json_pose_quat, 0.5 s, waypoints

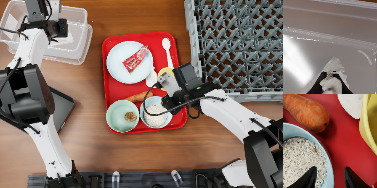R 272 -75 51, 15 36 -92, 64 -74 -19, 33. L 577 325 83, 60 -2 -80, -4 -100 0, 10. Camera 43 32 891, 30 -2 -95, -3 -100 1
{"right": {"position": [0.272, -0.075, 0.051], "rotation": [0.150, -0.923, -0.327, -0.135], "gripper": 0.033}, "left": {"position": [0.577, 0.325, 0.083], "rotation": [0.006, 0.949, -0.019, 0.315], "gripper": 0.010}}

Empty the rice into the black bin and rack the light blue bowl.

{"right": {"position": [0.272, -0.076, 0.050], "rotation": [0.147, -0.925, -0.325, -0.133], "gripper": 0.001}, "left": {"position": [0.573, 0.325, 0.074], "rotation": [0.005, 0.952, -0.019, 0.306], "gripper": 0.049}}
